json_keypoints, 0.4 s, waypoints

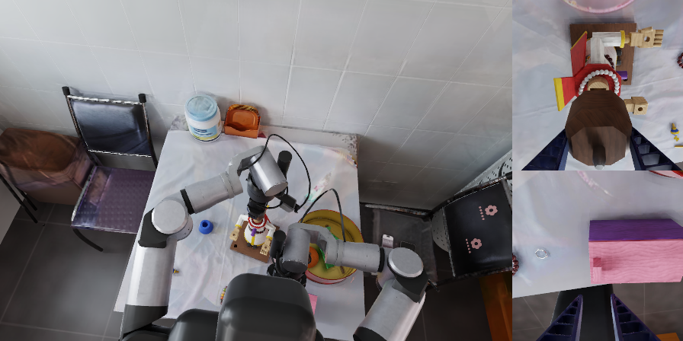R 218 -97 145, -17 2 -98, -16 -99 1, 29. L 440 18 274, 0 1 -100, -97 24 0, 54. Camera 28 0 1264, 49 3 -87, 11 -99 2
{"right": {"points": [238.9, -99.7, 263.7, 222.3, -72.7, 145.3, 214.3, -121.1, 145.6]}, "left": {"points": [439.7, 17.0, 394.2, 404.1, 26.5, 274.1, 475.8, 9.0, 274.2]}}

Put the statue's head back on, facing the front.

{"right": {"points": [238.9, -99.7, 263.7, 222.2, -73.2, 145.4, 214.4, -120.5, 145.6]}, "left": {"points": [439.0, 14.1, 383.7, 423.3, 18.4, 263.6, 455.4, 10.5, 263.7]}}
